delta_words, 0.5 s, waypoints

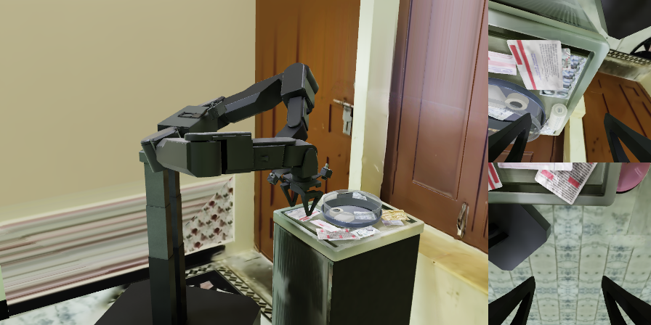R 163 674 1469, 0 100 0, 54 0 -84, 72. L 168 702 1699, 21 95 23, -72 -1 70, 78. Base. Camera 804, 0 34 94, 100 0 0

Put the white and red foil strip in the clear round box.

R right 0 tipaway 0 open 1 L right 0 tipaway 0 open 1 B524495500
